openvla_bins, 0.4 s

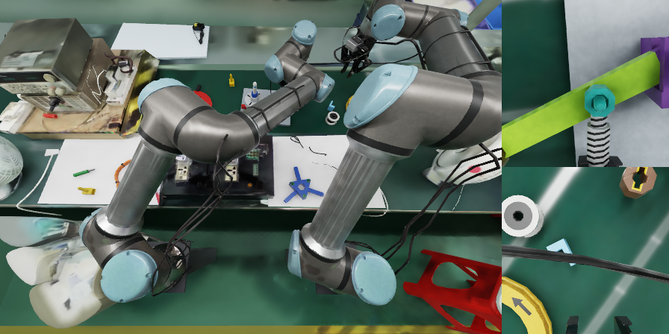R 417 -411 816, 0 38 93, -58 -76 31, 30. L 180 -365 889, 4 18 98, -99 -15 7, 16. Camera 753, 0 -38 -93

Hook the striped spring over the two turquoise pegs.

128 128 128 128 128 128 86 128 128 128 128 128 128 86
